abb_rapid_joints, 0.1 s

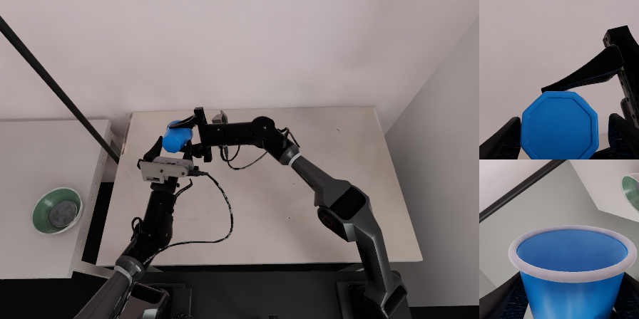R joints 40 132 -124 80 48 36, 367 215 303, 3 99 -12, -54 -9 -84, 60. L joints -18 62 -27 -18 -34 16, 346 219 307, 99 -14 2, -14 -99 -4, 69. Camera -24 49 894, 48 1 -88, -1 -100 -2
T_ROB_R: MoveAbsJ [39.8,131.8,-123.7,80.5,48.1,35.9], vmax, fine, tool0;
T_ROB_R: g_MoveTo 59.9;
T_ROB_L: MoveAbsJ [-17.7,61.5,-27.1,-18.2,-34.3,16.2], vmax, fine, tool0;
T_ROB_L: g_MoveTo 69.2;

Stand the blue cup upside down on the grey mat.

T_ROB_R: g_MoveTo 58.9;
T_ROB_L: MoveAbsJ [-17.8,60.8,-27.8,-19.8,-35.3,16.5], vmax, fine, tool0;
T_ROB_L: g_MoveTo 63.8;
